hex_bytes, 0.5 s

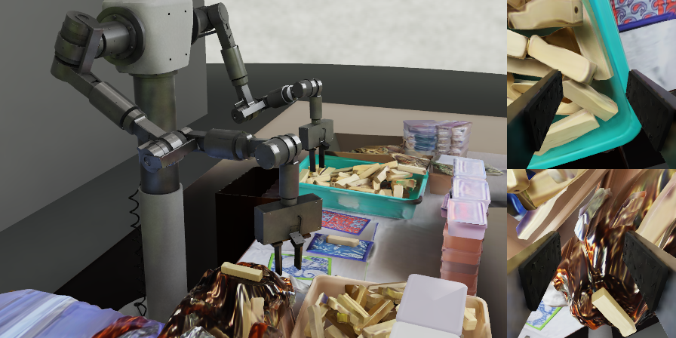R 86 708 1233, 1 100 1, -88 2 -48, 47. L 249 747 2073, 6 100 -6, -67 0 -74, 49. Base. Camera 910, 0 34 94, 100 0 0

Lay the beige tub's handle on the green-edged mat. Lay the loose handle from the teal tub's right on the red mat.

8008008008008008008348008008008008008007B7933819800
